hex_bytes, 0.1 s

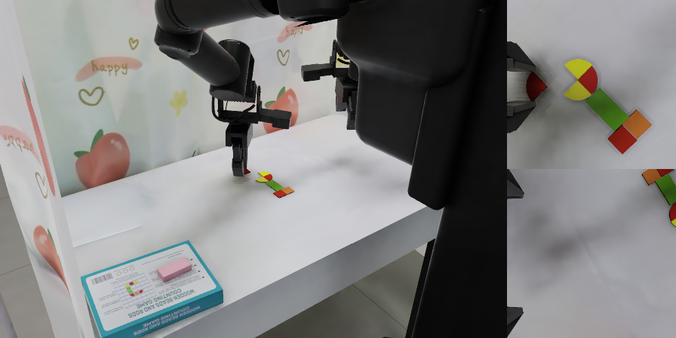R 244 562 1162, 0 100 0, -9 0 100, 106. L -36 644 1075, 0 100 0, -18 0 -98, 33. Camera 674, 0 52 86, 100 0 0

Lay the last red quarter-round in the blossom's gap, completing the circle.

8008008008008008000258217F780E80280E7FCB9B
